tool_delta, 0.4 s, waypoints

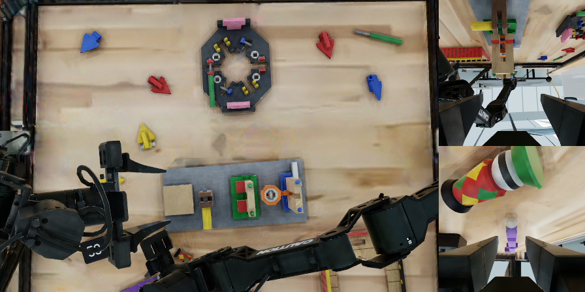R -162 841 -234, -65 71 -28, 41 0 -91, 32. L -116 656 -47, 86 50 9, -9 -3 100, 76. Camera 870, -3 100 5, 100 3 0

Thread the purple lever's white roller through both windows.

R500498521500500499499 L500500500500500500501
